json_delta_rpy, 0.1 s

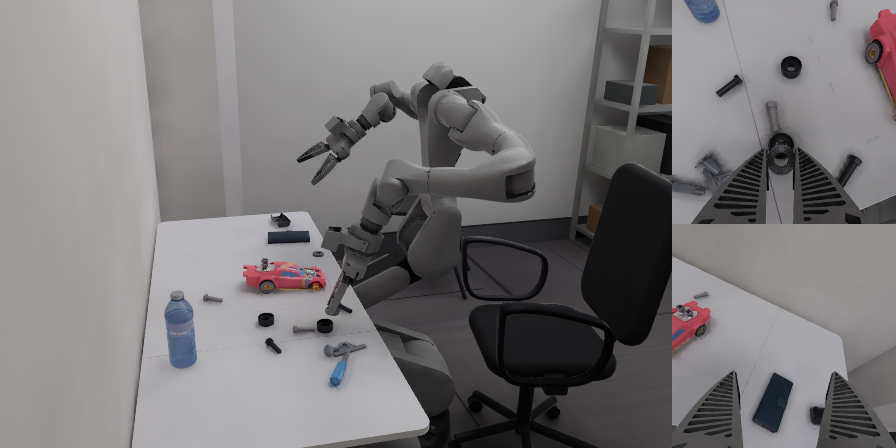R 375 -270 272, 77 1 -64, 32 -87 37, 119. L 349 343 73, 38 -7 -92, -17 -99 1, 34. Camera 485 1786 829, -10 -93 -34, -99 10 0

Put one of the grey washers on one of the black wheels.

{"left": {"position": {"x": 3.9, "y": -1.1, "z": -3.6}, "grip": 0.22}}
